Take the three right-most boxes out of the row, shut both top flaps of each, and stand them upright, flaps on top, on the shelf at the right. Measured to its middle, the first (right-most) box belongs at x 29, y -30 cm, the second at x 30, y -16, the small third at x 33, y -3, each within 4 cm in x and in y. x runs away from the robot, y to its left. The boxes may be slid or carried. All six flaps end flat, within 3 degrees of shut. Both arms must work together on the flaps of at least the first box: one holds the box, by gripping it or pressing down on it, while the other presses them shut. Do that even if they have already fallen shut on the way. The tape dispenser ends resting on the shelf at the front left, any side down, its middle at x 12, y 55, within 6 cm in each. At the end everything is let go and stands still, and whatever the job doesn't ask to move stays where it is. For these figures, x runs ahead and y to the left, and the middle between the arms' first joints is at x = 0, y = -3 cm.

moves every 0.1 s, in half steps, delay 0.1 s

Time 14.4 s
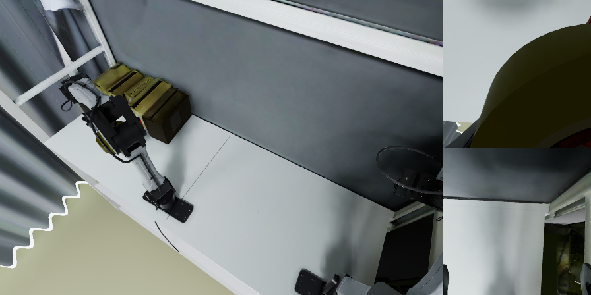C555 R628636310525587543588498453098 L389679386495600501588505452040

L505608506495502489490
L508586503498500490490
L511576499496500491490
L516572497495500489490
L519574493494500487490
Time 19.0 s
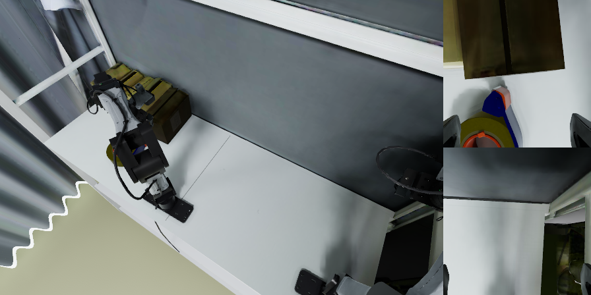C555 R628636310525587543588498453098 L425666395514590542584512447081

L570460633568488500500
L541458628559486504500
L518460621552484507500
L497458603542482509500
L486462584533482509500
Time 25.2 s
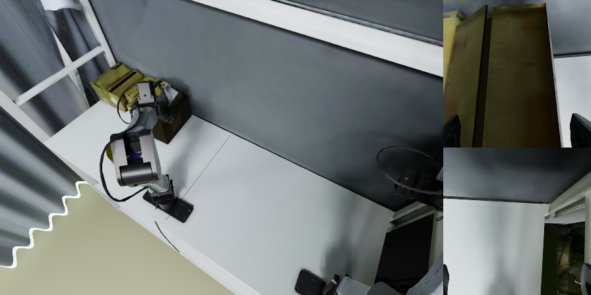C555 R628636310525587543588498453098 L444675422513566574585531457081

L504526494493502499500
L504526494493502499500
L503526492493502499500
L503526492493502499500
L503526492493502499500
L503526492493502499500
L504526494493502499500
L504524494493502499500
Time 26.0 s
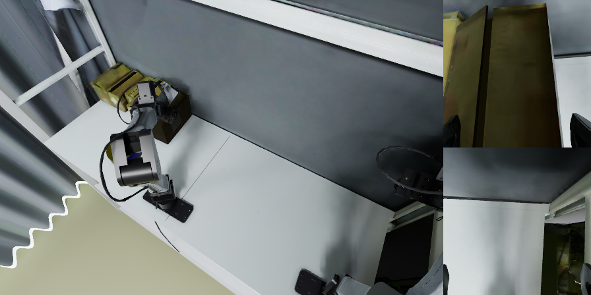C555 R628636310525587543588498453098 L444675422513566574585531457081

L503516497
L503510497
L503510497
L503510497
L503510497
L503510497
L503510497
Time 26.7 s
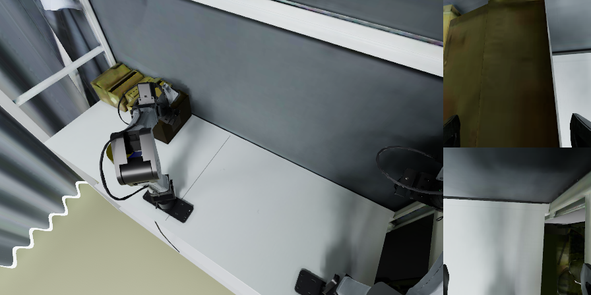C555 R628636310525587543588498453098 L444677422513567573585530457081

L501508497
L502506499
hold
hold
hold
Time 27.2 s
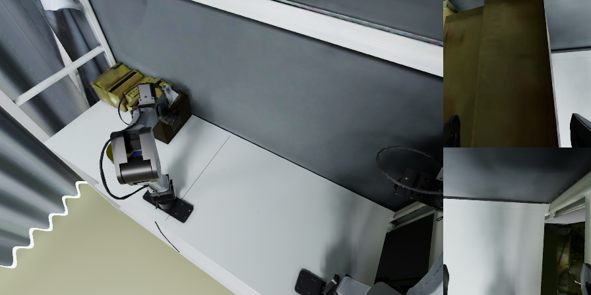C555 R628636310525587543588498453098 L444678421514568572585529456082

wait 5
L500500500500500500491
L500500500500500500491
L499500498500500500482
L501502497500500500484
L500504496497500499490
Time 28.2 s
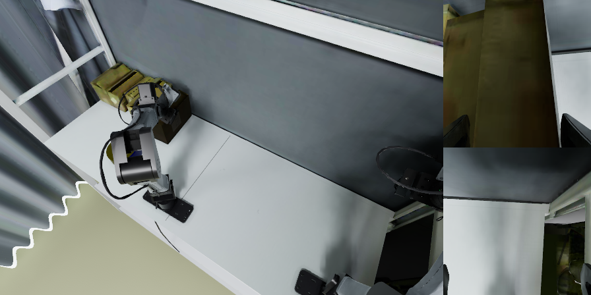C555 R628636310525587543588498453098 L444677422514567573584530456064

L499506494
L499506494
L499506494
L499506494
L499506494496498500491
L499506494496498500491
L497508493496498500482
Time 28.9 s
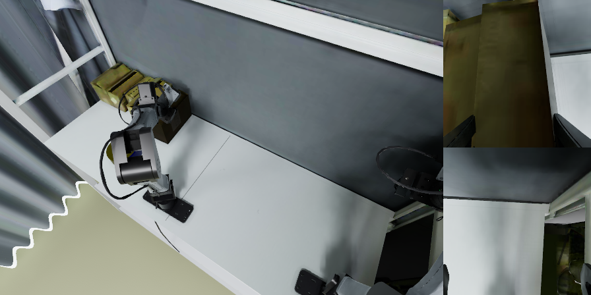C555 R628636310525587543588498453098 L445677422515567573584531455055

L497508493496496500482
L498508492495498498491
L498508492495498498491
L498498492496498500491
L501488488
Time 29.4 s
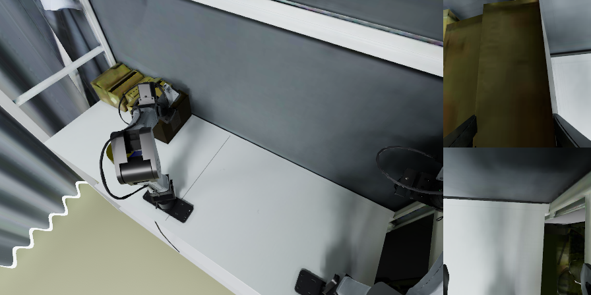C555 R628636310525587543588498453098 L445677422515567573584531455053

L506462484
L508438479495500498490
L524422467
L537414461503500501490
L556426450507500501490
L561440446507496501490
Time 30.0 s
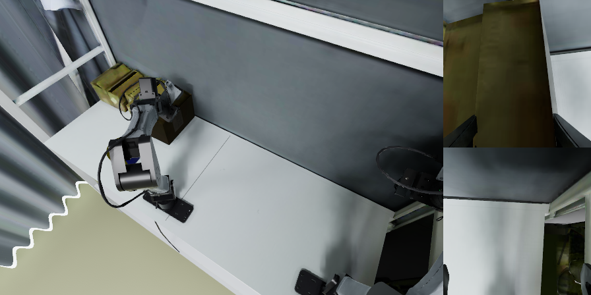C555 R628636310525587543588498453098 L450670417518570569582528451053

L552460450504492500490
L541482455503488501490
L520498467500484500490
L506500480501484502490
L492490493504484500490
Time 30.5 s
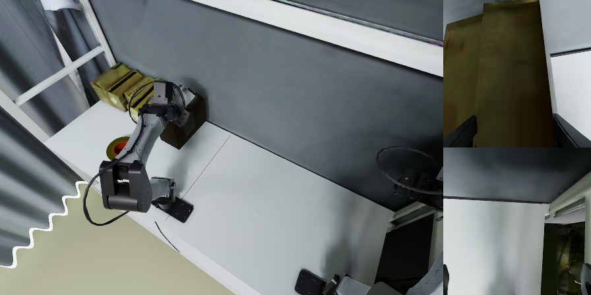C555 R628636310525587543588498453098 L463666407520570569580528448053

L487482501507486501490
L486478504509488500490
L488478503509490500490
L491478504509492500490
L491478504509494500490
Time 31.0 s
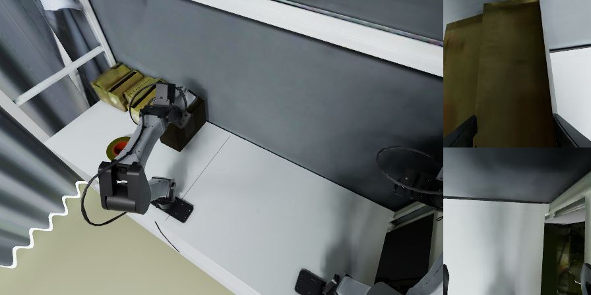C555 R628636310525587543588498453098 L463667406518571568582528450053

L491478504509494500490
L491478504509494500490
L493478503509494500490
L493478503509494500490
L491478504509494500490
L491478504509494500490
L491478504509494500490
L504478498509494500490
L512480492509494500490
L542484476509494500490
L561494461506492499490
L580498448506490499490
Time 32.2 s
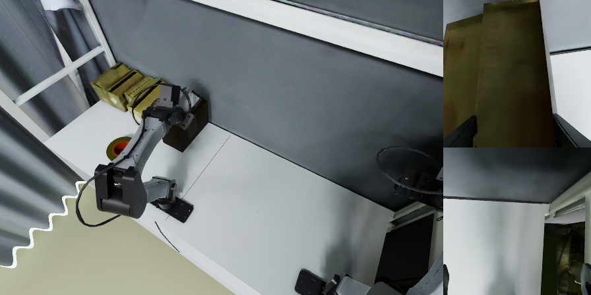C555 R628636310525587543588498453098 L466666405518570569582529450053

L582500443506484499490
L580500444506478499490
L577500447506474499490
L581500447506470499490
L588494447508468498490
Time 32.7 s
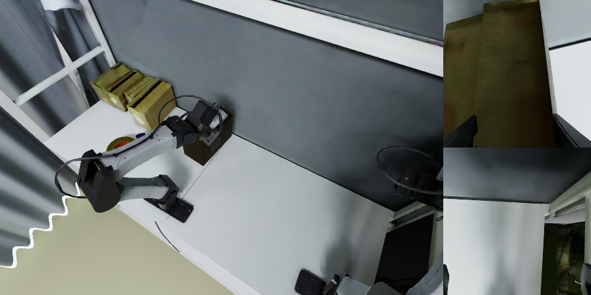C555 R628636310525587543588498453098 L493670388524571566576529442053

L602478444513468494490
L609470445516468491490
L615472443516470491490
L614476441516472491490
L615480439515474493490
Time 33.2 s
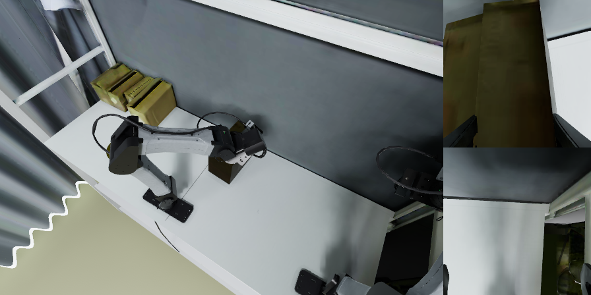C555 R628636310525587543588498453098 L521673370520573565576530443053

L615480439515476493490
L614482441515478495490
L608484442516480497490
L592484451516484501490
L577484458517486503490
